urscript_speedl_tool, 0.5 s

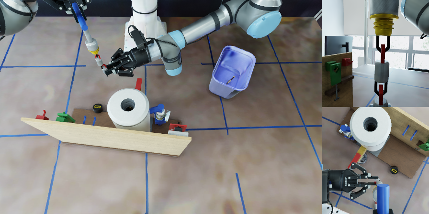R -203 324 413, 1 100 -1, -90 1 -44, 17. L -187 566 419, -90 14 -41, -41 0 91, 19. Camera 817, 3 91 42, 100 -4 0

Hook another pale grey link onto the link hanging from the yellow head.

speedl(in_tool([0.000, 0.000, 0.000, 0.00, 0.00, 0.00]), a=5) # right
rq_move(254) # right
speedl(in_tool([-0.008, 0.000, 0.003, 0.00, 0.00, 0.00]), a=5) # left
rq_move(255) # left
